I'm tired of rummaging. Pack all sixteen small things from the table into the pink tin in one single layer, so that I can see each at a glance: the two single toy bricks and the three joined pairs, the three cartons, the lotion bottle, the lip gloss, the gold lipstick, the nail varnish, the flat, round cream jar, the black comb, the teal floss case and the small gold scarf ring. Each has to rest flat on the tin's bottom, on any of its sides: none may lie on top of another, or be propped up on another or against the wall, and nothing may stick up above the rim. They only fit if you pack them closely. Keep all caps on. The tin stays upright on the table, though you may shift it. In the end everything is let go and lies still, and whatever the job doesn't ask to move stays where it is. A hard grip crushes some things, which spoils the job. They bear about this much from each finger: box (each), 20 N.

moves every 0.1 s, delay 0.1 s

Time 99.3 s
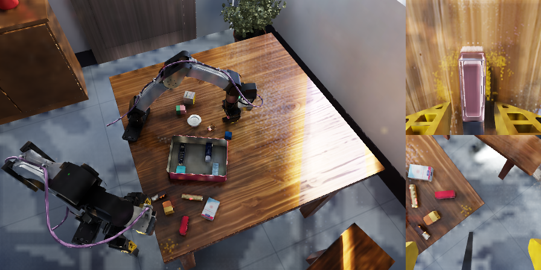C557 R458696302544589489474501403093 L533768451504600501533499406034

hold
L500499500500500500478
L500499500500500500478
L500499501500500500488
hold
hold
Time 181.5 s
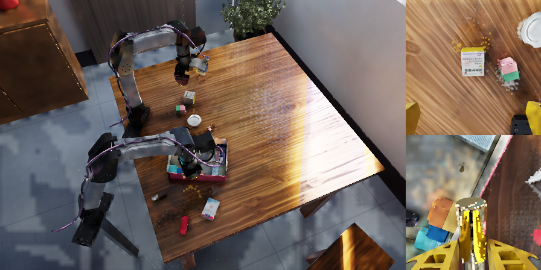C557 R489748371509600503544499410021 L483729480509600497475499403092

R487494551501441504500
R488492551501441504500
R488490550501441503500
R490495544501450502500
R491500537501459502500
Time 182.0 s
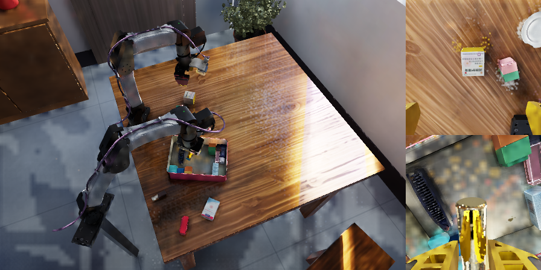C557 R489747394506599509593498463021 L483729480509600497475499403092

R492509524501474503500
R493514515500485503500
R493509507500493504500
R495503504501497503500
R497500503502498502500
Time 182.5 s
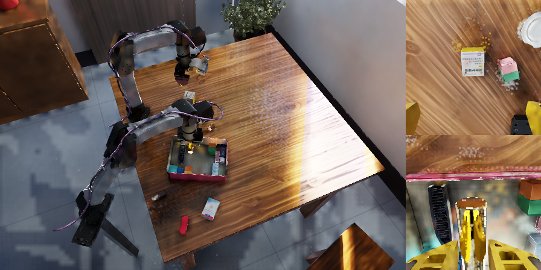C557 R488751402502600509600499490021 L483729480509600497475499403092

R498497502
R498497502
R498497502
R498497502
R499497501
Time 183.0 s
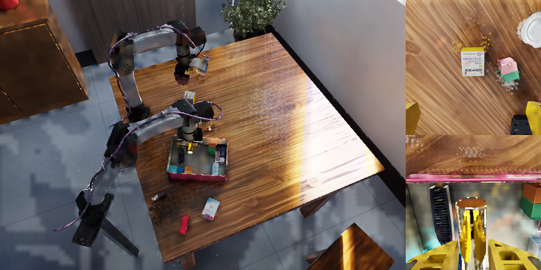C557 R487751403501600509600500492021 L483729480509600497475499403092

R499497500
R500497499
R500497499
R500497498
R500497499
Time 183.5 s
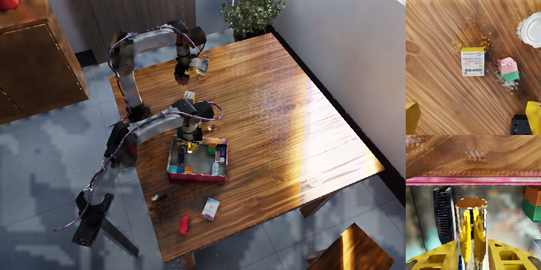C557 R487751404500599510600501492021 L483729480509600497475499403092

R500497499
R500498499
R500498499
R500498499
R500498499
R500498499
R500498500
R500498500
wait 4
R501501497
R503503495
R504515497500500499500
R506526498500501498500
R506532500
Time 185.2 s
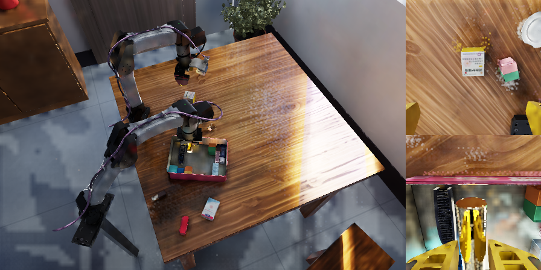C557 R486753403499600510600501492021 L483729480509600497475499403092

R508530504501500496500
R510529506501500495500
R510532507500500495500
R507530504499501497500
R505530501498501499500
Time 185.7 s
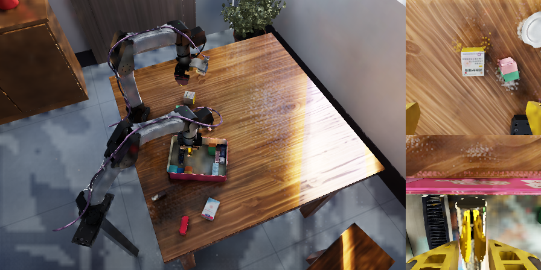C557 R486761403500599510600501492021 L483729480509600497475499403092

R503527499497501500500
R502525499497501500500
R499521499497501499500
R497517501497501498500
R491514501496501498500
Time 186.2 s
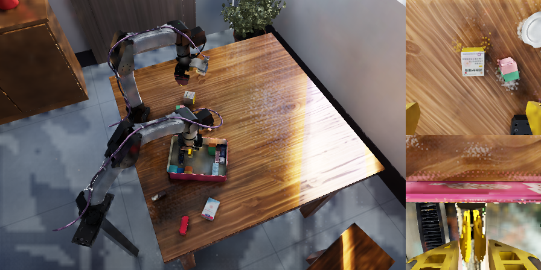C557 R487763403500599510600501493021 L483729480509600497475499403092

R488509503497501497500
R490505503497501497500
R493500503498502496500
R496494503499502494500
R495494501499503494500
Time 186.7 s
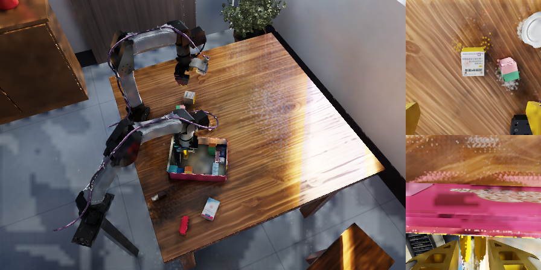C557 R481768404496600506600504494021 L483729480509600497475499403092

R495494501499502494500
R499494503500502494500
R499496502500502495500
R498498501499502495500
R498499500499502496500
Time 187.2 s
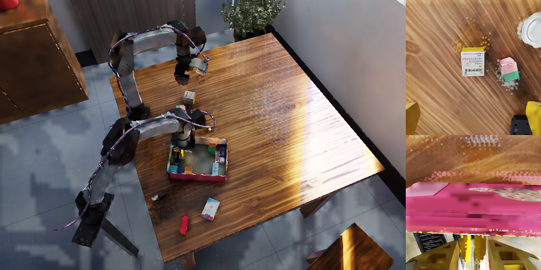C557 R478768404496600505600504494021 L483729480509600497475499403092

R500497501499502495500
R502496501500502495500
R502496501500502495500
R503496501500502495500
R503496501500502495500
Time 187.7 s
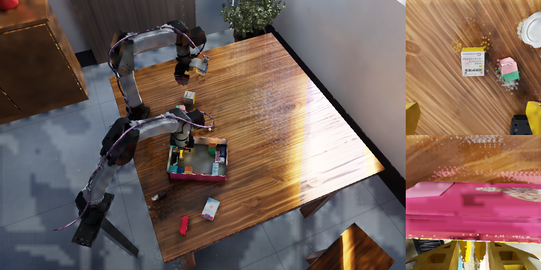C557 R477768404496600504600504493021 L483729480509600497475499403092

R503496501500502496500
R503497501500501497500
R503498501
hold
hold
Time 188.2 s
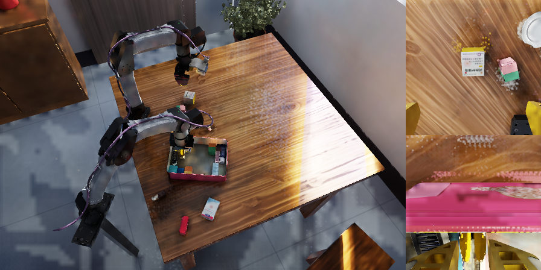C557 R478767404500600504600501492021 L483729480509600497475499403092

hold
hold
R499500500500500500514
R499500500500500500507
hold
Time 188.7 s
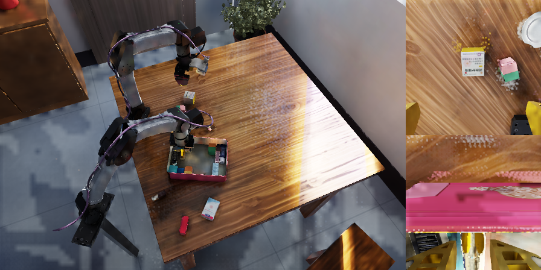C557 R478767404500600504600500492028 L483729480509600497475499403092

hold
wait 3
R498493498499500501500
R495487495498500502500
R493469494497500503500
R491453492497500504500
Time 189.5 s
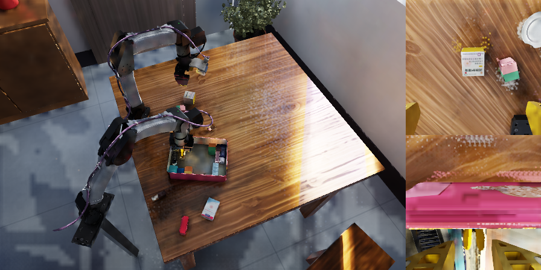C557 R477766404500600504600501492028 L483729480509600497475499403092

R498443490498501503500
R501443485499502502500
R510463468499504502500
R518483452500507502500
R526496431499510503539
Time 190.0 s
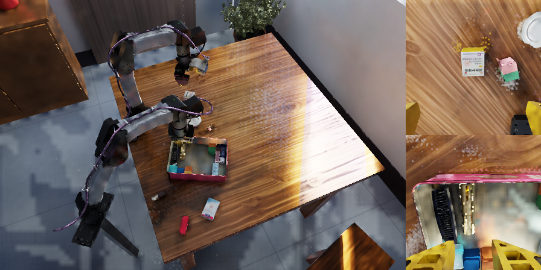C557 R480748403504600507599497490028 L483729480509600497475499403092

R528503421498510504539
R529503423499509503521
R529502427500507502500
R528501429501506502500
R527501428501506502500
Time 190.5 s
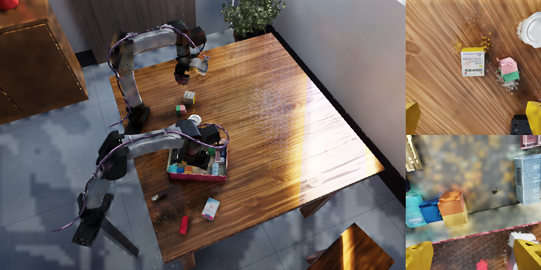C557 R492747372502600504596499471067 L483729480509600497475499403092

R527501429501506502500
R528501432502506502500
R527509443502504502500
R522524453501503505500
R509540469501500509500
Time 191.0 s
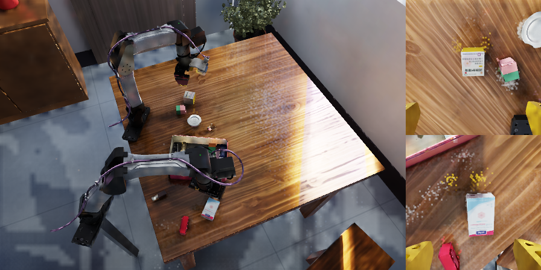C557 R506742344511599504590492458067 L483729480509600497475499403092

R503546480501498510500
R500537490502497508500
R499530494502497506500
R500526496502497506500
R500524496502498506500
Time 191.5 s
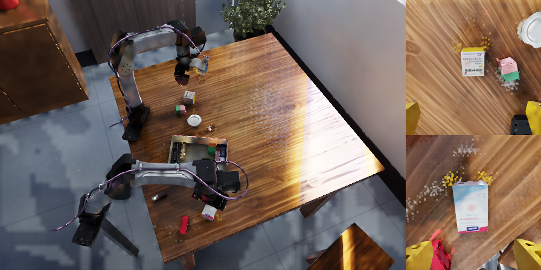C557 R507748339507600503590495458067 L483729480509600497475499403092

R500523496502499506500
R501523496502499505500
R501520497502499504500
R501512500502499503500
R501504502
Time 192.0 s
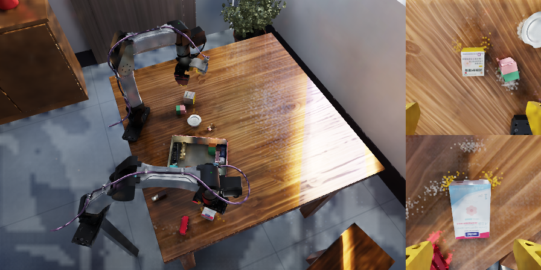C557 R507754337503600504591499458067 L483729480509600497475499403092

R500500503
R501497502
R500497501
R499497501
R497500500
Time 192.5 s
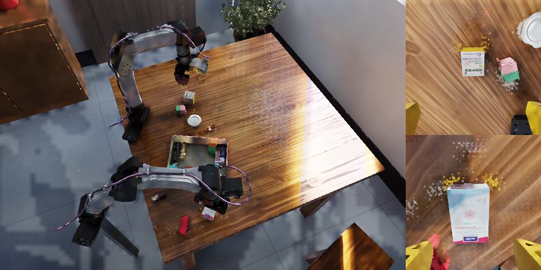C557 R508754338503600505591499459067 L483729480509600497475499403092

R497500500
R497500500
R497500500
R497500500
R497500500
R498500500
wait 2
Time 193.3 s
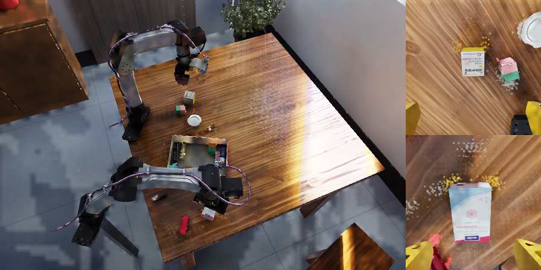C557 R507754338502600505591500459067 L483729480509600497475499403092

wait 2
R502503500500500499500
R504507501500500498500
R505516501
R506523501500500497500
R506524501500500497500
R506523501500500497500
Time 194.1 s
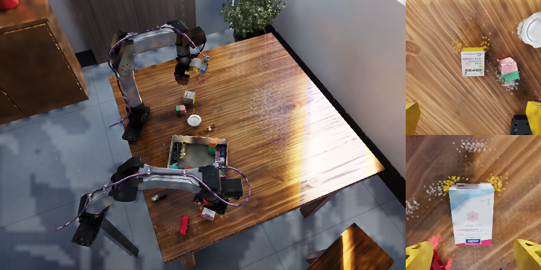C557 R507757338501600505591501459067 L483729480509600497475499403092

R507520501500500496500
R506520501500500496500
R505519501500499497500
R506516501500499497500
R504514501
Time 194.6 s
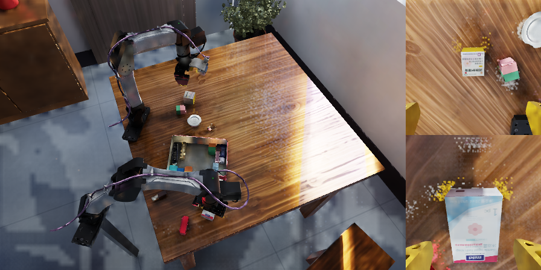C557 R507762338502600505591500459067 L483729480509600497475499403092

R501515501500500499500
R499515501
R501511501
R502510501
R502508501
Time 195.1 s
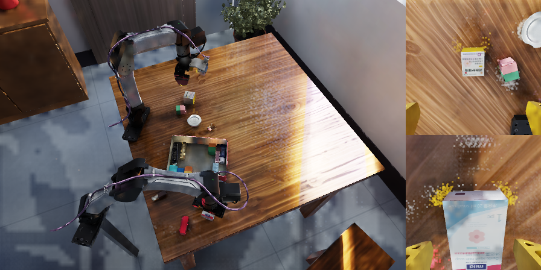C557 R506765338501600505591501459067 L483729480509600497475499403092

R503507501
R503507501
R503506500
R503505500
R503502500
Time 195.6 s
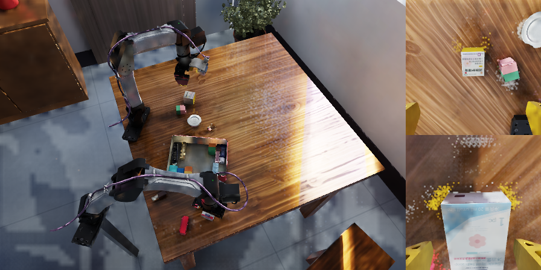C557 R506766338502600505591501459067 L483729480509600497475499403092

R502501500
hold
hold
hold
hold
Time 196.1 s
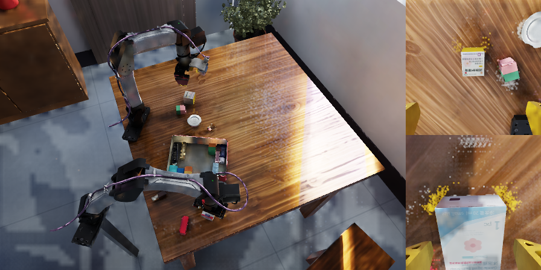C557 R507767338503600505591499459067 L483729480509600497475499403092

R499500500500500501495
R499500500500500501495
R499500500500500501495
R499500500500500501495
R499500500500500501495
R499500500500500501495
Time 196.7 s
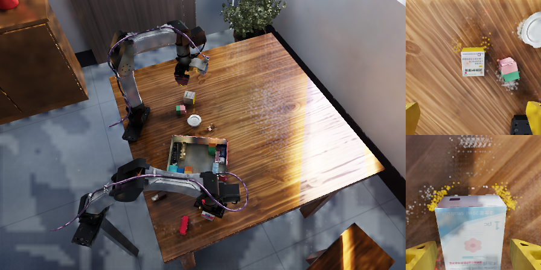C557 R507767338503600505591499459058 L483729480509600497475499403092

R499500500500500501495
R499499500500500501495
R499498500500500501495
R499497500500500500495
R500497500500500500495
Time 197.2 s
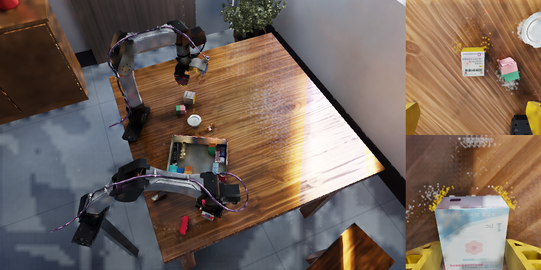C557 R507767338503600505591500459049 L483729480509600497475499403092

R500498500500500500495
R500498500500500500495
R500498500500500500495
R500499501500500500495
R501499500500500500495
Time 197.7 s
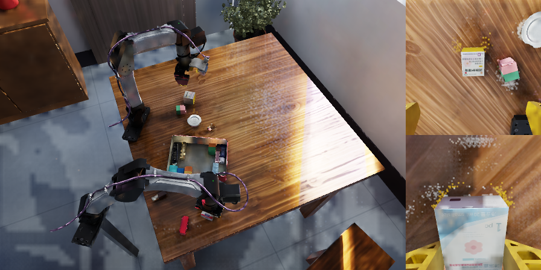C557 R507767338502600505591500459044 L483729480509600497475499403092

hold
R501500500500500499508
R495492500500500502500
R490484500500500504500
R488462499500500505500
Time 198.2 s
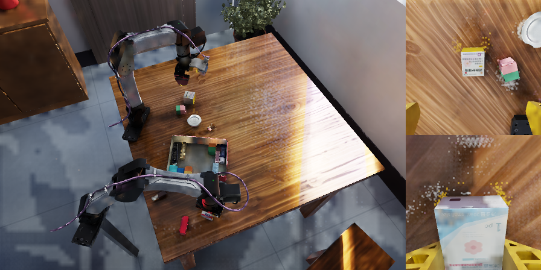C557 R506766338501600505591501459043 L483729480509600497475499403092

R488442500500500504500
R491437508500498501500
R491442517500497500500
R485461540501494499500
R483474562502490497500
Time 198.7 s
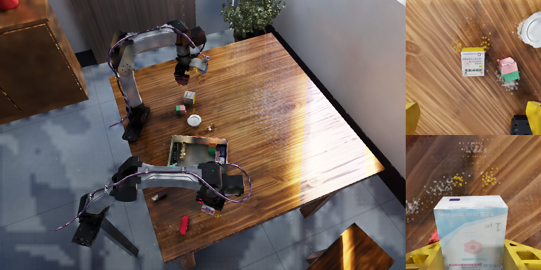C557 R507749339501600505592501460043 L483729480509600497475499403092

R475484579502488498500
R472483584503488498500
R473480582503490497500
R473479579503491497500
R475478576503492497500
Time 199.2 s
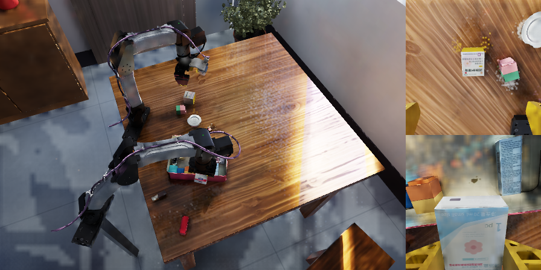C557 R498749371497600505598504480043 L483729480509600497475499403092

R477480576504492497500
R482492564503494498500
R486508551502496501500
R491521532
R496524522
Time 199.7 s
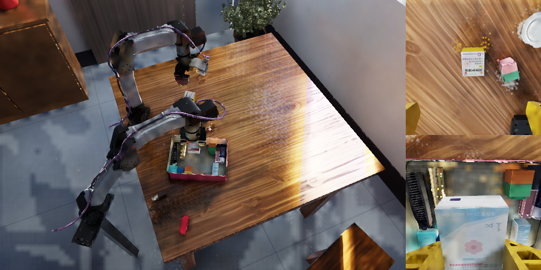C557 R491744399502600510600499494043 L483729480509600497475499403092

R500516512
R503509508
R504506506
R503506506
R503506506
